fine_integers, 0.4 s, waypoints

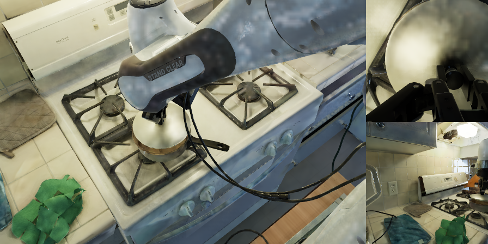R 481 63 141, 1 0 -100, -55 84 -1, 22. Camera 58 296 784, 47 -34 -81, -59 -81 -1
48062,6337,14054,-8926,30048,-72,2161

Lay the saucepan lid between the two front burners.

48323,5725,15687,-8978,30128,-49,44
